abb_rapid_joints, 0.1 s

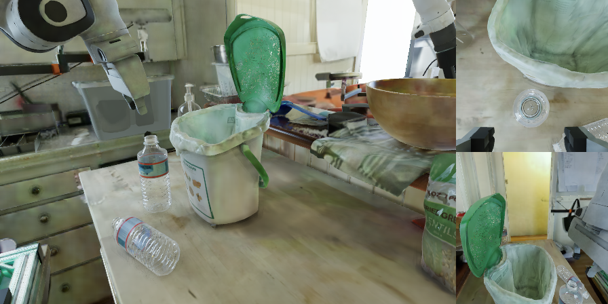R joints 14 -34 10 -156 2 137 60, 369 156 263, 25 3 -97, 13 -99 0, 56. Camera 295 -513 383, 37 86 -35, 91 -41 -4
MoveAbsJ [13.8,-34.1,10.5,-155.8,2.2,136.6,59.5], vmax, fine, tool0;
g_MoveTo 56.2;

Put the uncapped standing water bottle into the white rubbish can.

MoveAbsJ [13.5,-30.3,10.7,-157.2,1.9,141.7,59.7], vmax, fine, tool0;
g_MoveTo 56.9;
